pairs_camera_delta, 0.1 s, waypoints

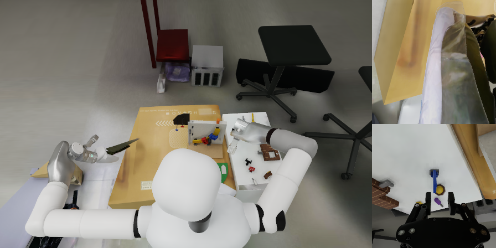R 312 66 1363, 16 23 96, -90 -38 24, 27. L -390 211 1240, 48 31 82, 82 -48 -30, 70. Camera 1250, -1 -56 -83

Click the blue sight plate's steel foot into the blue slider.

R: position x=+9 y=-3 z=+7 rotation rx=-0.4 ry=+1.8 rz=+0.1 grip=-1 | L: position x=-1 y=+0 z=+0 rotation rx=+0.0 ry=+0.0 rz=-0.1
